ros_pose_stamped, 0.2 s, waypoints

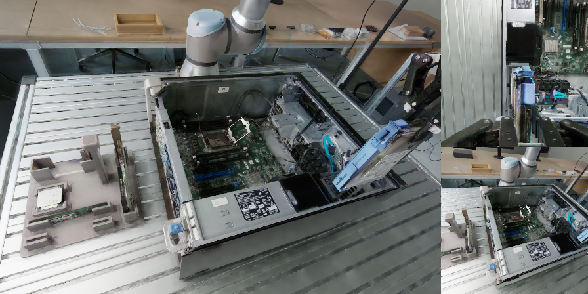R 609 116 317, 0 0 -100, -100 3 0, 24. Camera 724 -274 501, -57 35 -74, 35 92 17
pose: {position: {x: 0.6093, y: 0.1163, z: 0.3169}, orientation: {x: 0.696, y: -0.718, z: 0.000, w: 0.001}}
gripper: {position: 0.0242}

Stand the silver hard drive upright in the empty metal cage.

pose: {position: {x: 0.6087, y: 0.1165, z: 0.3111}, orientation: {x: 0.696, y: -0.718, z: 0.000, w: 0.001}}
gripper: {position: 0.0000}
